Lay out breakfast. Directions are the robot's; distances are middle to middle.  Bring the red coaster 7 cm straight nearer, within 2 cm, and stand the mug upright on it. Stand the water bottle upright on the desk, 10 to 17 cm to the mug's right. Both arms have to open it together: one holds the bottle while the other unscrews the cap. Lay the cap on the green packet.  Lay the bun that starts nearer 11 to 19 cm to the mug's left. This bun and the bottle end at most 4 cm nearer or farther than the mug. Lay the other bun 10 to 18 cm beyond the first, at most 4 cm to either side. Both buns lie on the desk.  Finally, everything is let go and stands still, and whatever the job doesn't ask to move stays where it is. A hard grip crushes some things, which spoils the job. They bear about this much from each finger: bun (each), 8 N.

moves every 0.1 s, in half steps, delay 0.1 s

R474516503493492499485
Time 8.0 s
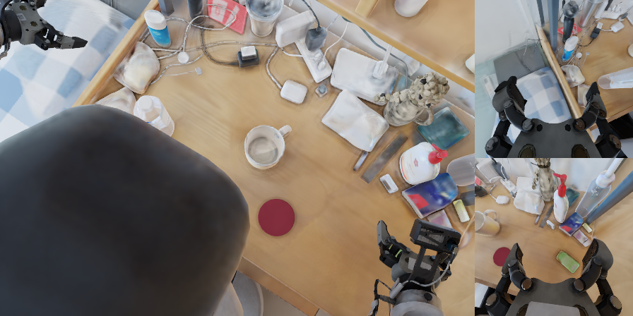C581 R574720253524558578596499471121e501706155 L411717357565559547559499419121e367700252

R447530506487486500485
R435536510485482501490
R435534510484482500500
R432536510484482500500
R432534510487482500500
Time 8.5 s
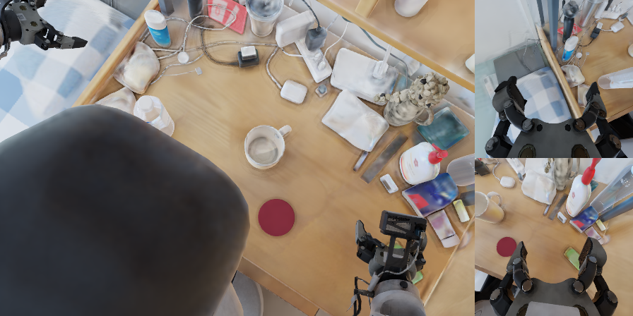C581 R562727254516566573598496482106e500705153 L411717357565559547559499419121e367700252

R434536509485482501500
R432538510484482500500
R435534510486482499500
R434534509485482501500
R431534508484480500500
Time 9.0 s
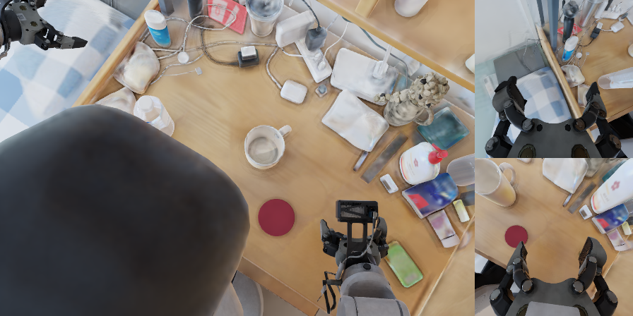C581 R544737256505577564600494500106e500704152 L411717357565559547559499419121e367700252

R435532510486482499500e522498495
R435534510485482501500e529500498
R434536509484480500500
R438534511486482499500
R439538510485482501500
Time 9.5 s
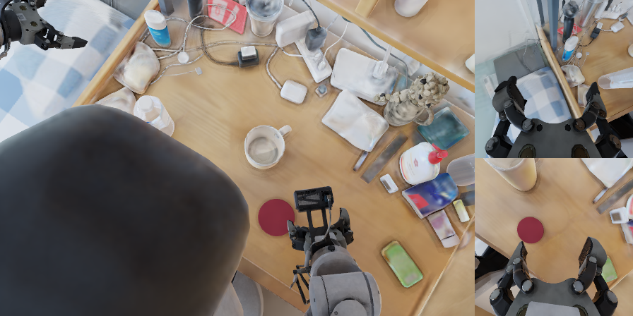C581 R530745258497584554599494514106e504705152 L411717357565559547559499419121e367700252

R441542509485482501500e526510515
R447538508487484500500e530508513
R465524503491490500500
R479524503496494500500
R485530501
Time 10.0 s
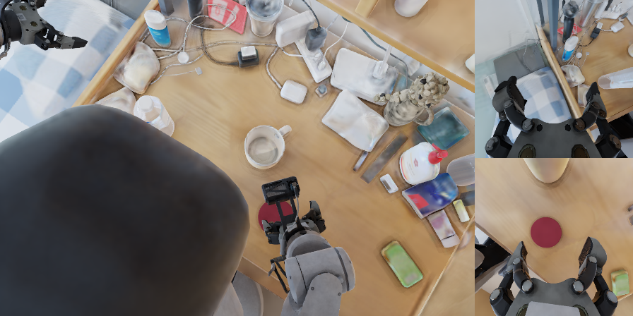C581 R518754259490589544596497526106e508707155 L411717357565559547559499419121e367700252

R484530500497498499500e513498495
R485524497e516498496
R490520499497496499500
R493516499
R494512501
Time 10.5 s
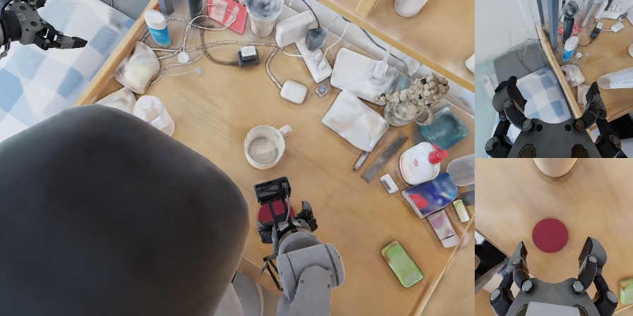C581 R515760259490590542596498528106e509707155 L411717357565559547559499419121e367700252

R493512499
R493512499
R490512499
R493510499498498501500e512500500
R493506499e513500500
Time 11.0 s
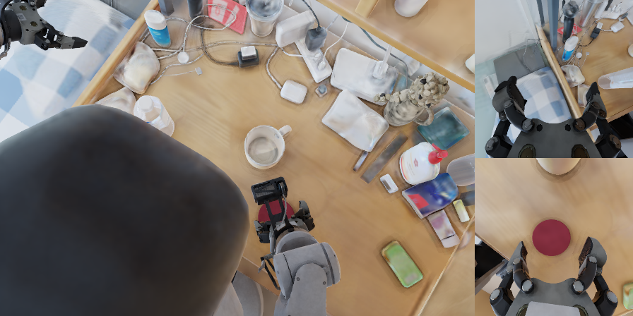C581 R514763259490590542596498529106e509707155 L411717357565559547559499419121e367700252

hold
hold
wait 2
R499504498
R495508496
R495508496
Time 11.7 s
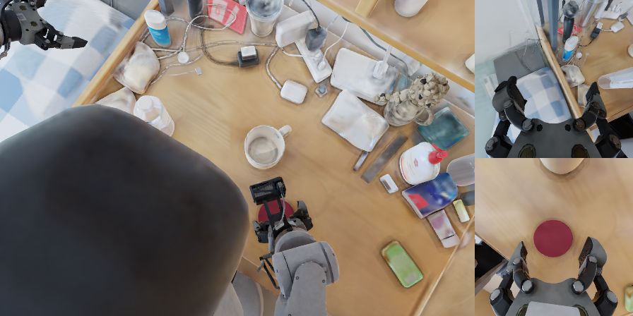C581 R513763259489590541596498529106e511706155 L411717357565559547559499419121e367700252

R495512496
R498512496
R498512496
R499512498
R499514498
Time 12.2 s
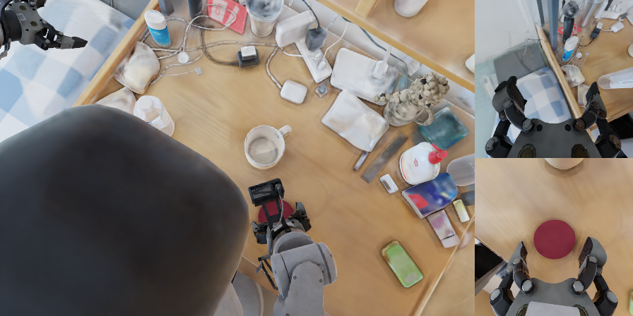C581 R513766259489590541596498529106e511706155 L411717357565559547559499419121e367700252

R499510498
R499510498
R500510500
R500500500
R500500500500500500500
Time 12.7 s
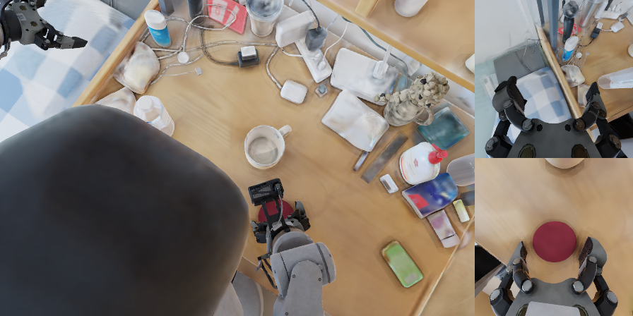C581 R513767259489590542596498529106e511706155 L411717357565559547559499419121e367700252

hold
hold
R501502497500500500494
R501500497500500500494
R502502499500500500488
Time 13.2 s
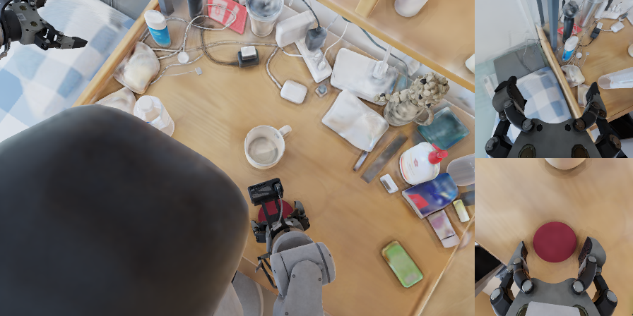C581 R512767259489590542596498529103e511706155 L411717357565559547559499419121e367700252

R504502498499500498488
R504502498499500498488
R503500496500500500488
R503500496500500500488
R503502496497500499488
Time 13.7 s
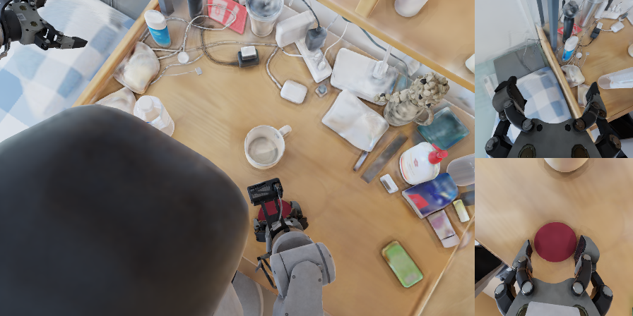C581 R512766260488590543596498530084e511706155 L411717357565559547559499419121e367700252

R503502496497500499488
R503502496499500498488
R501502497499500498494
R501502497500500500494
R501504497498500501494
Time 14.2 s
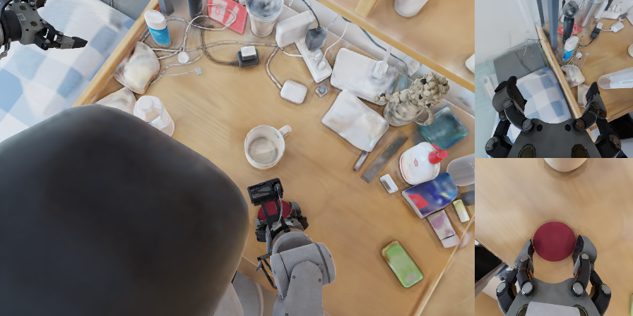C581 R512766259489590543595498530079e511706154 L411717357565559547559499419121e367700252

R501504497498500501504
hold
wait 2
R497492490
R490480482
R478482469
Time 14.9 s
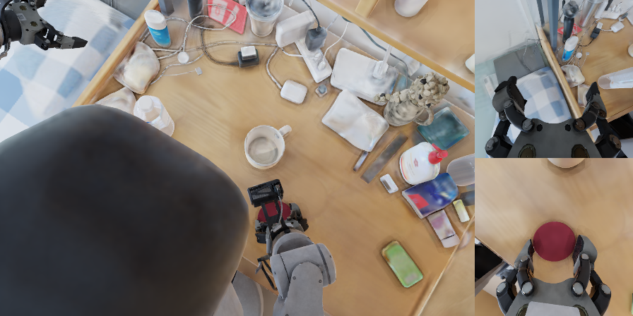C581 R512766258489590541595498530079e510705153 L411717357565559547559499419121e367700252

R472490461
R477498467
R480498472
R482498476
R479498475
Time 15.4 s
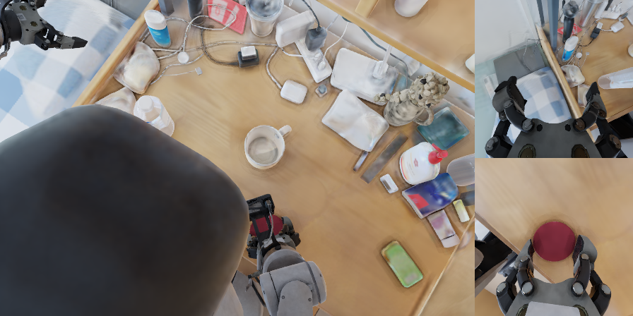C581 R507764250489590542596498530079e508701146 L411717357565559547559499419121e367700252

R483498482
R485496485
R492496493
R494500497
R494504497
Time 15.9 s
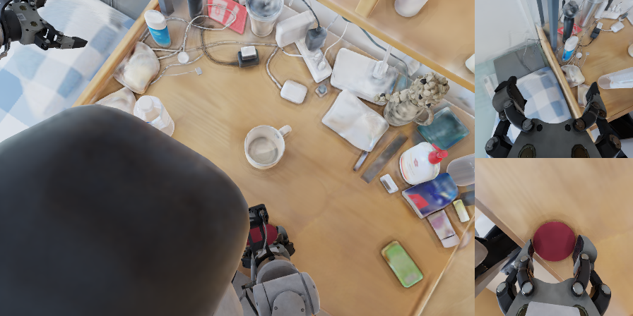C581 R505764246489590541595498530079e508697142 L411717357565559547559499419121e367700252

R493508495
R490508494
R493506495
R494504497
R496500500502500499529
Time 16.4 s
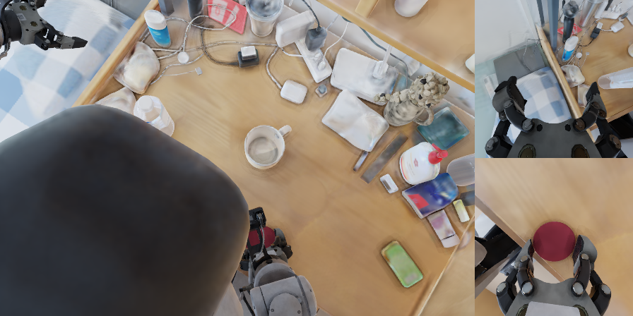C581 R504766244489590542595498530079e507696140 L411717357565559547559499419121e367700252

R496500502500500500529
R496498502501500502520
R497496504
R497496504
hold
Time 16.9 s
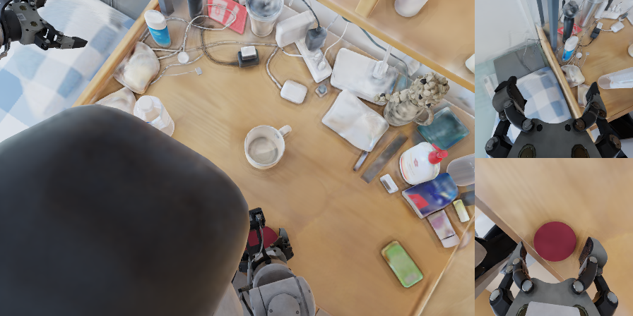C581 R503766244489590542596498530107e507696140 L411717357565559547559499419121e367700251

hold
R502476512500500500513 L513506474504510491495
R505454522500500500513 L528514446507520480495
R505454527503500501508 L521518450502514483500e487488459
R505450527 L517516456501512486500e439454463
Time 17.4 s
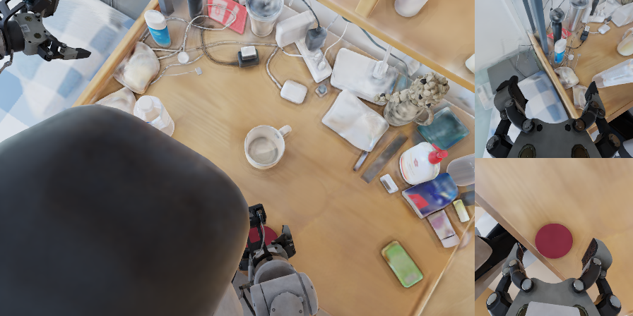C581 R503761246489590541595498530119e507698142 L414718351574552543551498414117e367699248

R507440530 L521518450504518486500
R507428537 L520528441504520486500
R502454529 L511522462501512493500e440442494
R501462536504504500500 L513522461499514494500e454454500
R503458546502506499500 L522516452505518488500
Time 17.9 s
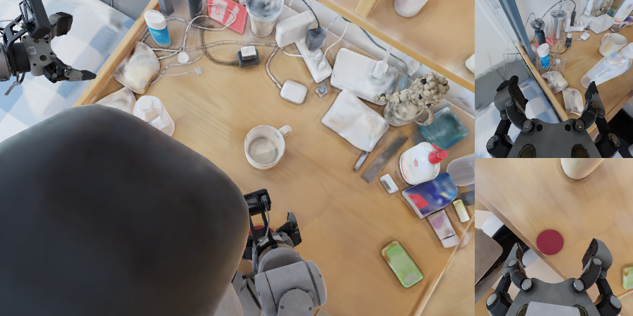C581 R505749253489591541596498529119e507704151 L420720340586538534538497408116e352686242

R501444561504506500500e516538571 L524522444503520485500
R501458572508514502500e514534572 L524522444503520485500e470464512
R505476579510520501500 L524522444503520485500
R502488579507522501500 L523522442503520485500
R499492578507520501500 L525518445505518484500e492492515
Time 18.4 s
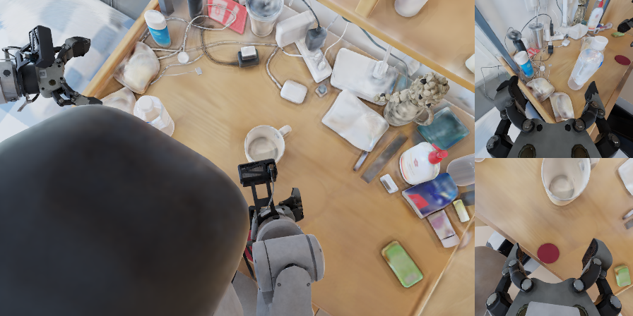C581 R506741268494589546599499516119e508711165 L426724328594525521523497403116e346680244

R501496577508520498500e467518566 L525516450505518484500
R498498572507520501500e454514557 L522518449504518486500
R490496549505514504500 L515514469501512490500e483482532
R494496540505512502500 L513510474502508495500e477472533
R496498539505512502500 L512512468501506497500
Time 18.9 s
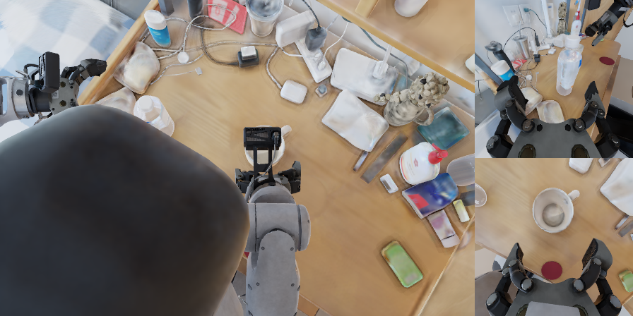C581 R507740283502586551600498500119e505714178 L431726318599512510510500401116e345678248

R494498535504510503500 L512512468498506496500
R497498529503508501500 L510506476e486478524
R497498524503506501500 L509506484501502497500e482472530
R497498520503506501500 L506506478
R498498517e477500512 L505506484
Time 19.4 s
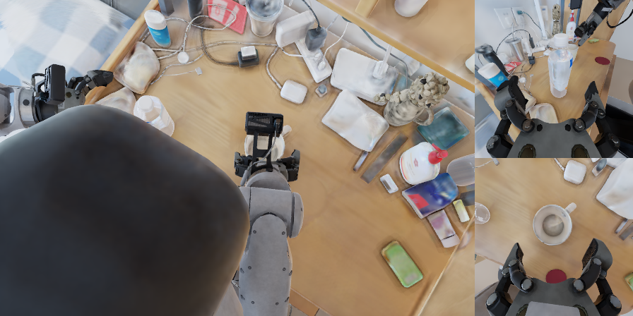C581 R506740290505585553600499492119e502715183 L433728312599509507507500400116e341674253

R497498515503504501500e474498512 L505502488499502498500
R498500513 L507504487e494486522
R497502511501504502500 L505504488502502499500e491484525
R500500512 L504504486
R500498509 L502502492
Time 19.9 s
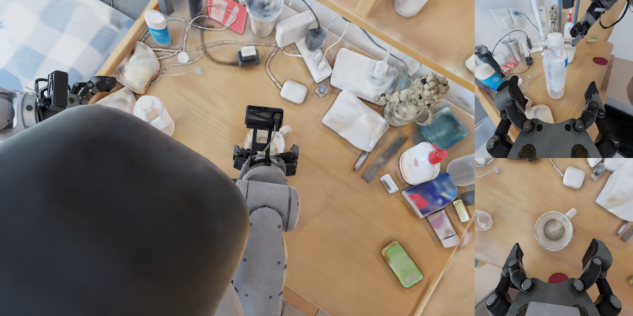C581 R506740293506584554599499489119e498714186 L435729309599508506506501400116e340672256

R500498504e487498505 L501502497
Re486498503
hold
hold
hold
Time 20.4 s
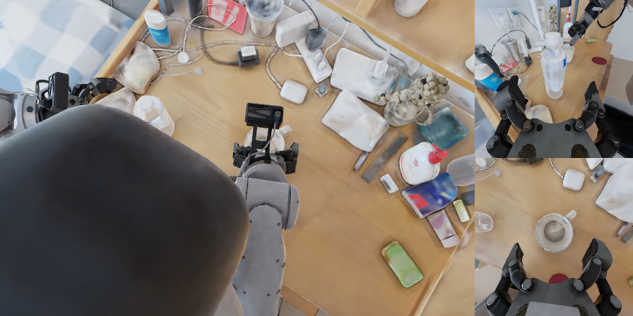C581 R506740294507584554599499489119e497714187 L435729309599508506506500400116e340672256

hold
R503522510 L530500502
R502540517 L554500503
R500536512 L548494501
R500528512 L538496502
R500526513e486498508 L538500502e510514515
R502526512e483498507 L538498502e509514516
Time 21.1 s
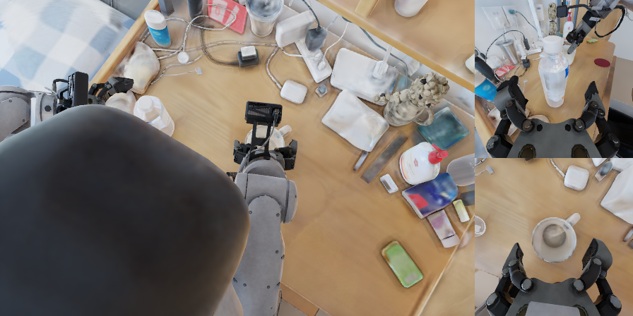C581 R506748298507584554599499489119e496714187 L445730310599509506506501400116e343676257

R500522509 L530498500
R500516504 L522496502
R500512504 L519498501
R499510507 L516498500
R499510507 L514498501
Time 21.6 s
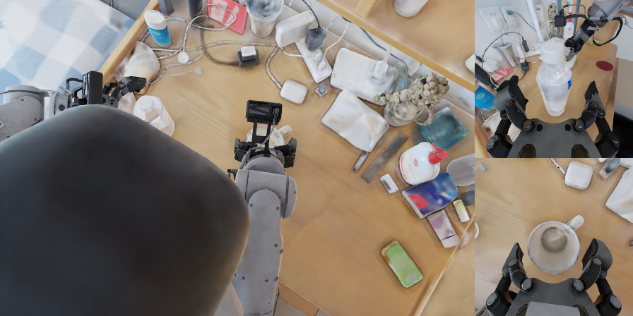C581 R506752299507584554599499489119e495714188 L450730310599509505505501400116e344678259

R501508506 L514498501
R500508504 L514498501
R500508504e487498505 L513498500
R500504504e487498505 L509498500
R498502501500502500470 L504498500499500498460e500498509
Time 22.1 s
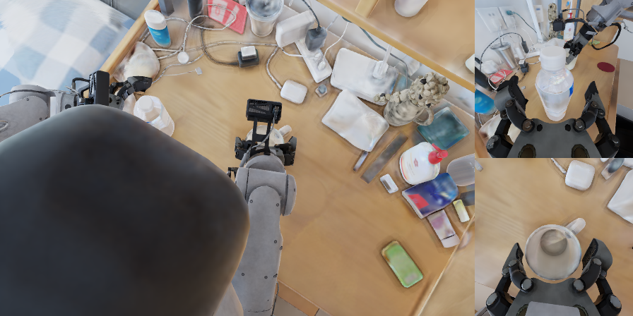C581 R507754300507584554599499489119e494714189 L453730310599509505505501400116e346680259

R498502501500502500470 L503498501499500498460e499498510
R497502499500502500480 L500500500499500498460
R497502499498500501485 L500500500499500498460
R497502499498500501485 L500500500500500500472
R497502499498500501485 L500498500500500500482
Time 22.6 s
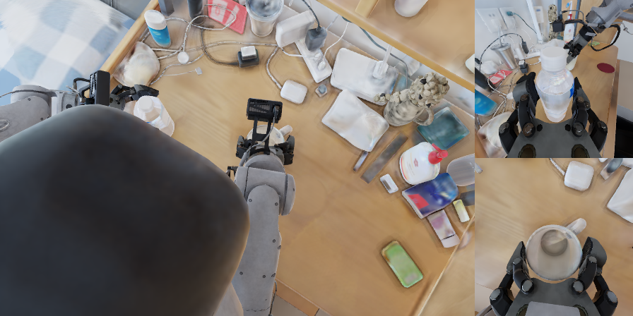C581 R507754301508584554599499487106e493714189 L453730310600508505505500400064e345680260

L500498500500500500482
L500498500500500500483
hold
R508486511 L501484502
R516470525 L499470503
R531458506502488499490 L525464496
R537452480506476499490 L552466487
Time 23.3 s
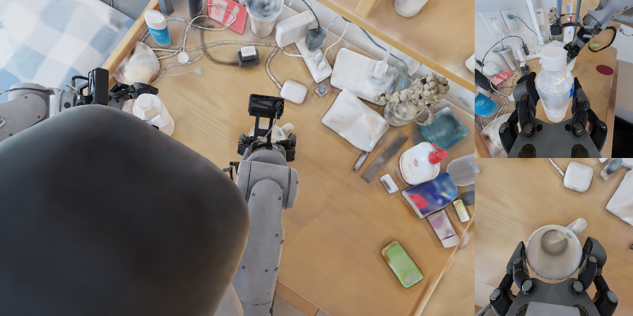C581 R508752302505585552600500490106e494714191 L454726310599509505505500400064e345679260

R537468475505486497490 L544472489
R524486460503488496490 L544486489
R509492441502480499490 L556498490
R514496426501478497490 L568492486
R510496426501482497490 L568492486
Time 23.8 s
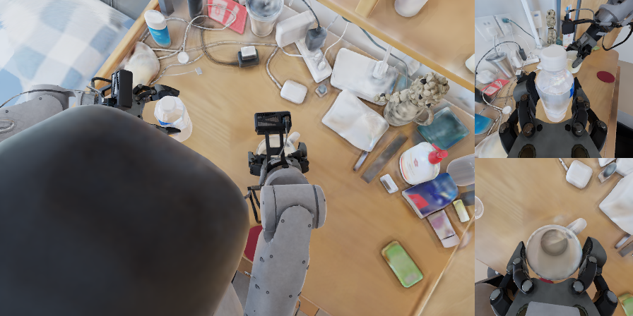C581 R511747291496584554600500508106e500714183 L466723307599509505505501400063e348683260

R503496426502484499490 L568494486
R498494426502484499490 L567496484
R502496453501490497490 L543494490
R498496455501492497490 L543494490
R490492444503488501490 L554498491
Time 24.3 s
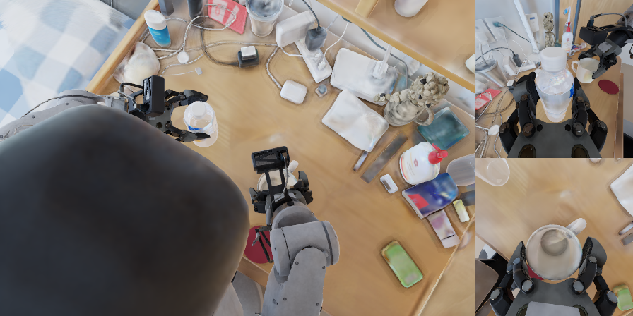C581 R511747275489584552598499521106e504711166 L480723305599509505505500400063e356691260

R488496427500486500490e530466417 L567496484
R496496455499492498490e532474446 L543496490
R495498453 L544496489
R487498443 L556502490
R485504431502498499490 L567496484e554534491
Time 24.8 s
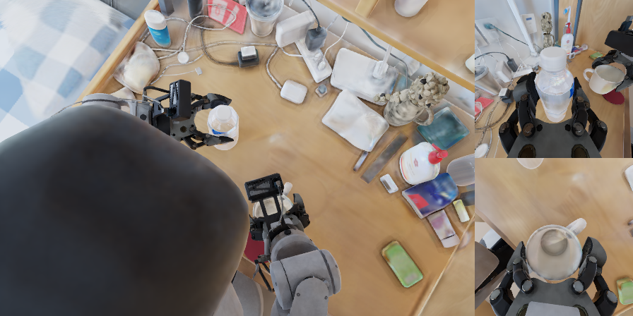C581 R508747261485584552596499528105e507705152 L493723303599509505505501400063e364698260

R485510442 L569496485e557534492
R486518453 L574496485
R487516464 L566496487
R492512477 L557502487
R497506490 L551508488
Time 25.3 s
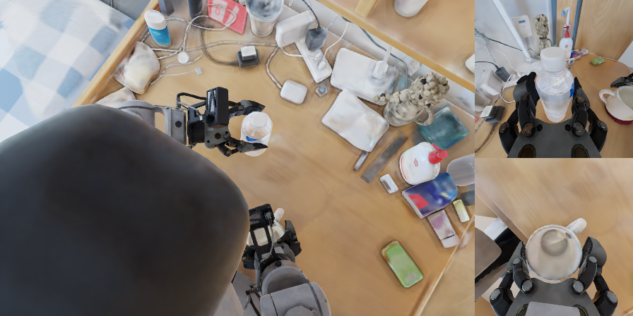C581 R504751249485584552596499529105e505694138 L509723300600508505505500400063e376705259

R498504496 L544510489
R499502498 L536508492
L524504494
R497500499 L513508495
R496500497 L508514498
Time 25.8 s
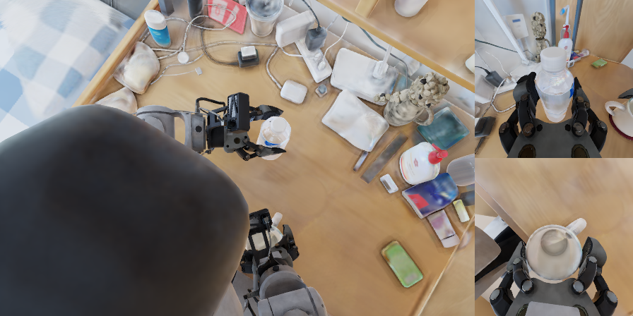C581 R504753247485584552596499529105e505692136 L517725298600508505505500400063e384707260

R495502496 L505514497
R495502496 L505510497
R495504496 L505506497
R495504496498498501516 L504506498
R495502496498498501516 L504508498
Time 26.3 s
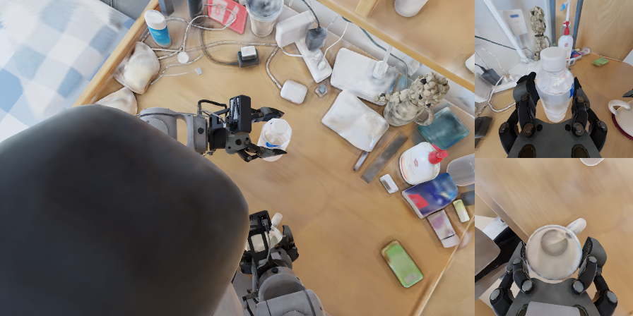C581 R504753247486584553596498529106e505691135 L517728298599509505505500400063e385708260

R495502496498500501512 L504510498
L504506498
L504500498
R501498502
R501498502
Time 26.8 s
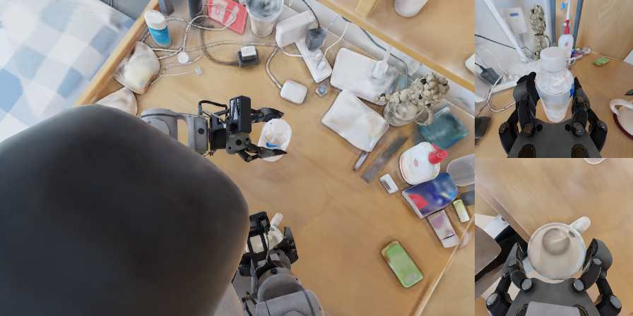C581 R503754246485584552596499529119e505692136 L518730298600508505505500400063e385708260

hold
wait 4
R514484522
R527468542
R540444565
R545432571
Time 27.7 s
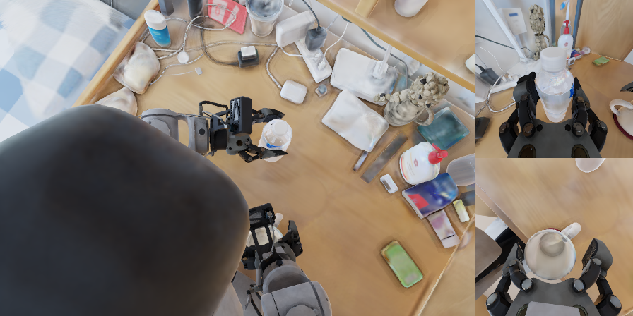C581 R506750250484585550596501529119e506696141 L518730298600508505505500400063e385708260

R551424589515506499460
R554428598522512499460
R547446586518514499460e534534566
R538460575514512501468e540524556
R531468565513508500480
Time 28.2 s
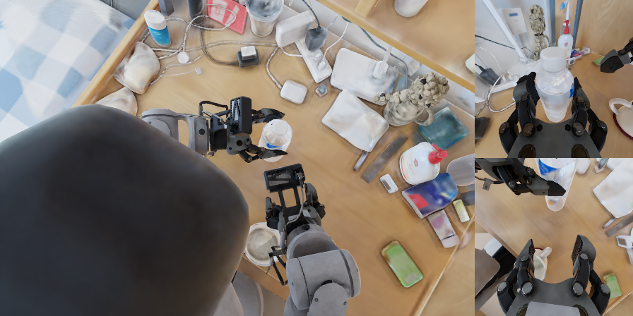C581 R517735270488579560598498521070e511708158 L518730298600508505505500400063e385708260

R522478545509506500491
R522464561517512502500
R528448585524520503500e509516554
R506436581529524503500e492514543
R479434566530522502500
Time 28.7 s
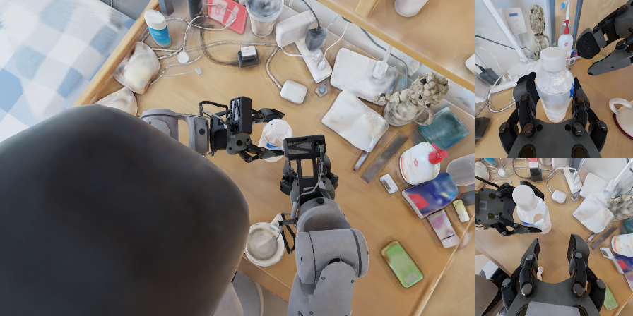C581 R524723289499567574600496505056e512712168 L518730298600508505505500400063e385708260

R436438533531520506500
R410444501529520507500
R431470490516510505500
R465494494
hold
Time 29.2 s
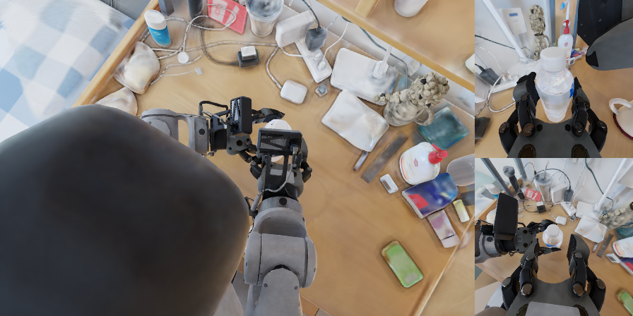C581 R512712293508552585600499491056e502711167 L518730298600508505505500400063e385708260

hold
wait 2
R501510518
R502518533
R502518542
R501516543
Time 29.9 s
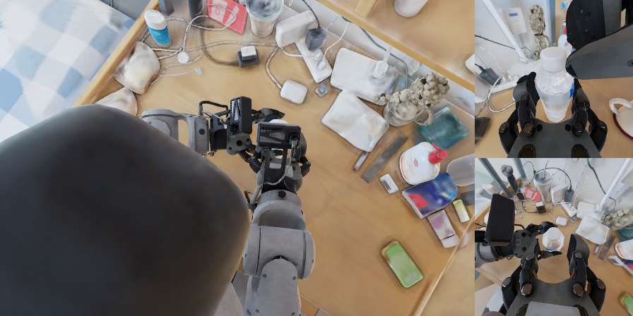C581 R512715297508552585600499491056e502712169 L518730298600508505505500400063e385708260

R501510527
R501502511500500500460
R499498503500500500460
R499500503500500500469
R498500501500500500483
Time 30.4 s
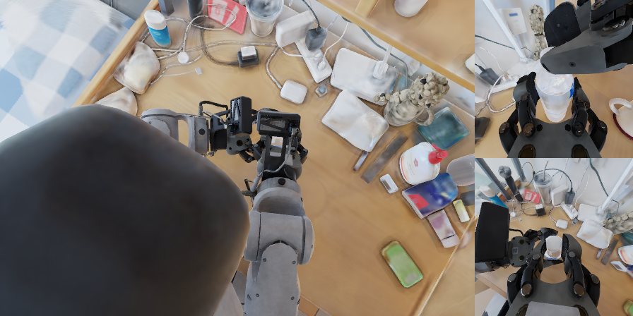C581 R512716301508552585600499491029e502713174 L518730298600508505505500400063e385708261

R500500500500500500483
R500500500500500500483
R498500501500486500490 L501500497500510500490
R496500502500474500490 L500500496500518500490
R497500499500468500490 L500500496500522500490
R497500499500468500490 L499500494500524500490
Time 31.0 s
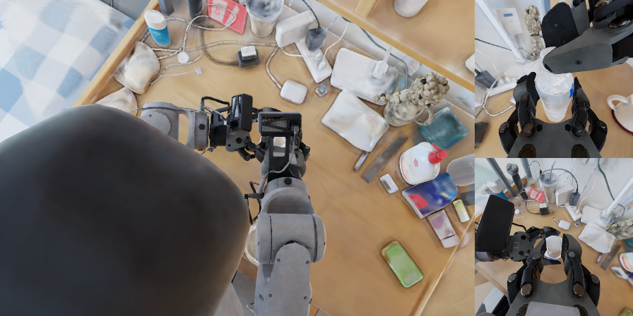C581 R511716301498552585600500502029e506713174 L518730297600508497497500400063e386707264

R497500499500468500490 L500502496500524500490
R497500499499468498490 L502502495500524500490
R500500500499470498490 L502500495500522500490
R497500499502470499490 L500500496503522501490
R497500499502468499490 L500502496503522501490e510482561
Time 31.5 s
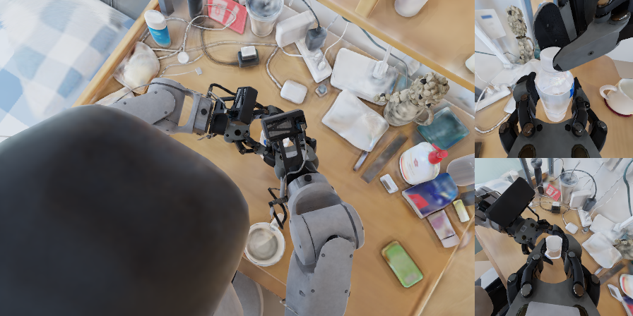C581 R510716301473552581595499532029e519713177 L517730296596508475475500403063e390705276

R497500499500468500490 L500502496500524500490e511478567
R497500499500468500490 L499502494500524500490
R499500498500468500490 L500502496501522502490
R499498498500470500490 L502502495501522502490e523474556
R500496500499470498490 L502500495503524501490e525468562
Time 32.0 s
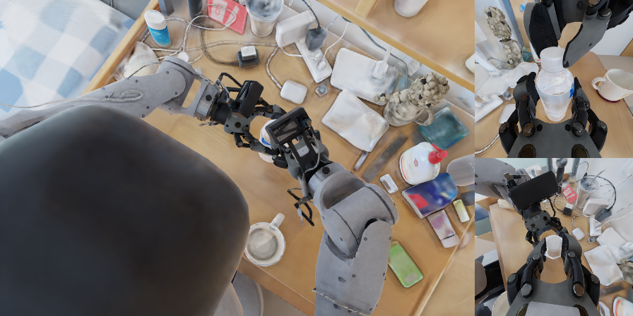C581 R510716300451552570582500557029e531710183 L517730295590507456456499410063e394701288

R497496499499468498490 L497502495503524501490
R497496499500468500490 L498502496503524501490
R499496498502470499490e567464527 L501502497500522500490
R500496500501470497490e570458528 L503500496500522500490e543462550
R501492497499480498490 L503502496501514502490e525466541
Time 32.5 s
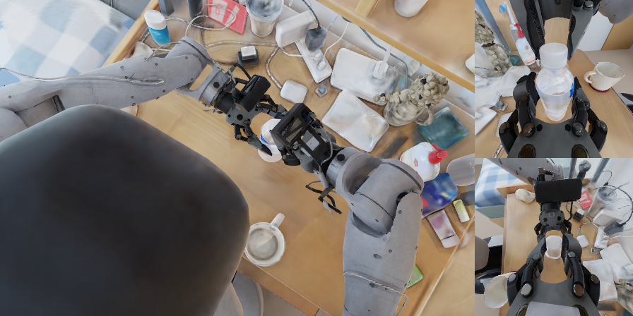C581 R509715299435551556565500576029e542705189 L516730294580507440440500420063e401695298

R500484500499494498490 L502502499503506501490
R497480499
R496480500e524482498
R497486499e528478496 Le498480522
R504490498 Le498474526
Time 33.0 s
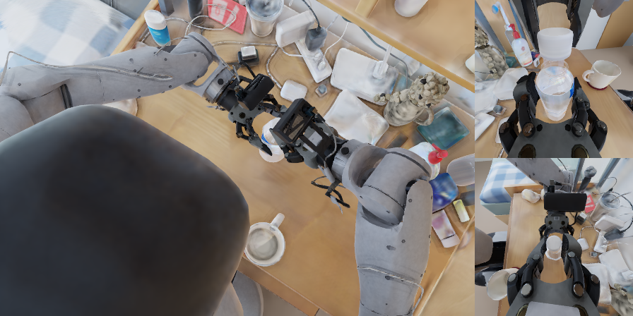C581 R508711299432551552561500579029e549700191 L517730294577507437437501422063e404691303

R504488498 L494504501
R502488499
R503492501
R503496501e517486498 Le500480521
Re514488497 Le501480518
